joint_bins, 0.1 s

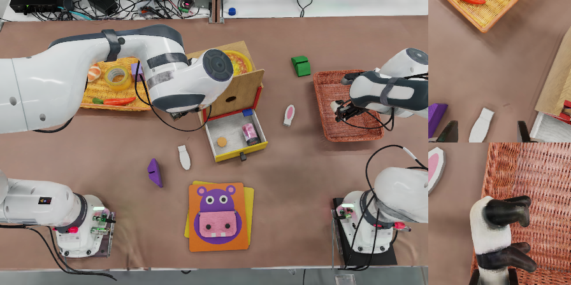R joints -18 -22 26 -164 27 141 -27, 333 -472 142, -3 12 -99, 23 -97 -12, 25. L joints -5 1 -60 -118 21 107 -112, 295 118 293, 21 31 -93, 64 -76 -11, 56. Camera -98 23 1034, 35 0 -94, -1 -100 -1

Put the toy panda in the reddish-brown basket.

124 133 125 129 124 132 124 0 121 138 131 131 136 127 117 168
